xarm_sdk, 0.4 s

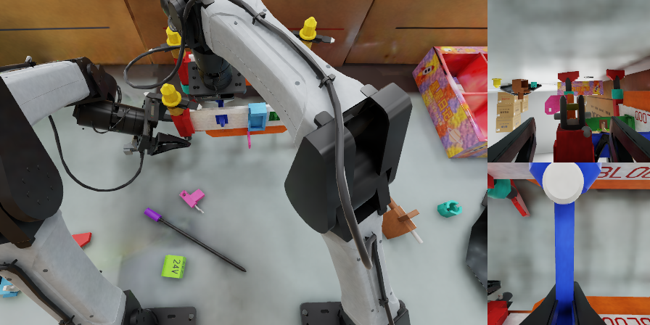R 434 46 144, 27 0 -96, 5 -100 1, 10. L 380 132 98, 7 -85 -52, 100 7 3, 63. Camera 80 6 553, 43 -1 -90, -3 -100 0
right.set_servo_cartesian([433.5, 46.0, 143.5, 179.2, -15.4, 3.2])
right.set_gripper_position(84)
left.set_servo_cartesian([379.6, 132.5, 98.0, 177.2, 58.9, 91.4])
left.set_gripper_position(549)

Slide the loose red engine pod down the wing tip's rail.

right.set_servo_cartesian([433.7, 46.0, 143.6, 179.2, -15.5, 3.1])
right.set_gripper_position(0)
left.set_servo_cartesian([379.7, 130.5, 103.9, 176.7, 60.3, 91.2])
left.set_gripper_position(558)
